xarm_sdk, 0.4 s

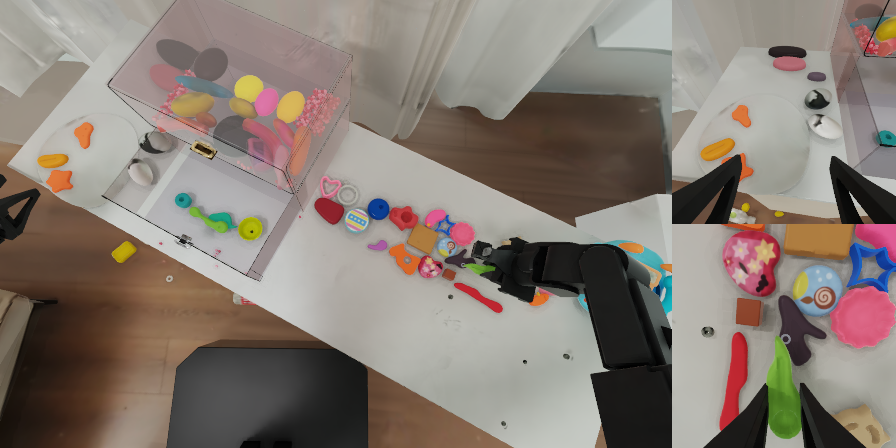R 408 -501 45, 8 24 -97, 94 -33 0, 23. L 522 373 163, 83 -31 -46, -35 -94 0, 68. Camera 339 -188 686, 24 0 -97, 2 -100 1
right.set_servo_cartesian([408.5, -501.4, 45.1, -179.9, -14.8, 70.8])
right.set_gripper_position(192)
left.set_servo_cartesian([521.7, 372.6, 163.4, 179.7, -62.7, -20.2])
left.set_gripper_position(581)

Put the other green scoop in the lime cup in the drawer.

right.set_servo_cartesian([401.4, -415.2, 91.4, -180.5, -15.3, 69.9])
right.set_gripper_position(144)
left.set_servo_cartesian([521.8, 372.6, 163.2, 179.6, -62.6, -20.1])
left.set_gripper_position(589)
